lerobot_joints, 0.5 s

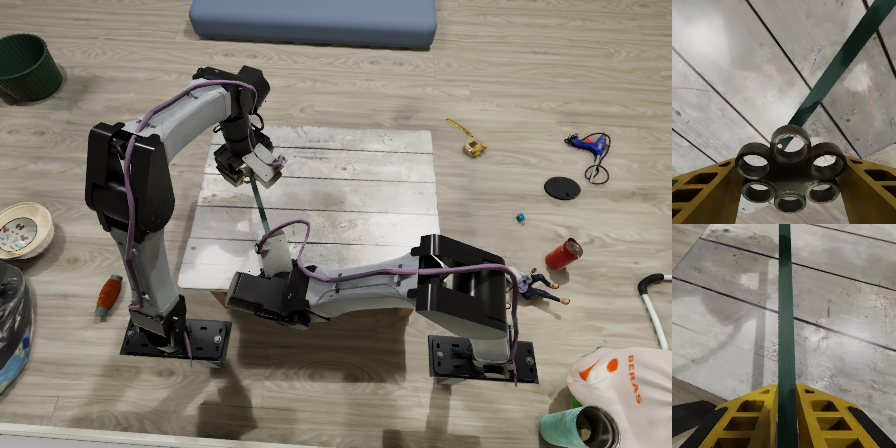R joints 84 113 72 -24 38 53, 143 113 367, 65 27 -71, 38 -92 -1, 12. L joints -17 113 93 -70 0 108, 357 201 403, 0 0 -100, -82 57 0, 60. Camera -138 -19 1137, 45 2 -89, 6 -100 1
{"right_j1.pos": 84.4, "right_j2.pos": 113.4, "right_j3.pos": 71.9, "right_j4.pos": -23.5, "right_j5.pos": 38.2, "right_j6.pos": 53.1, "right_grip.pos": 12, "left_j1.pos": -17.2, "left_j2.pos": 112.9, "left_j3.pos": 93.0, "left_j4.pos": -70.1, "left_j5.pos": -0.2, "left_j6.pos": 107.6, "left_grip.pos": 64}

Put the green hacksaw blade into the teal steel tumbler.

{"right_j1.pos": 69.2, "right_j2.pos": 104.5, "right_j3.pos": 68.6, "right_j4.pos": -32.5, "right_j5.pos": 38.9, "right_j6.pos": 40.9, "right_grip.pos": 0, "left_j1.pos": -17.2, "left_j2.pos": 112.9, "left_j3.pos": 93.0, "left_j4.pos": -70.1, "left_j5.pos": -0.2, "left_j6.pos": 107.6, "left_grip.pos": 53}
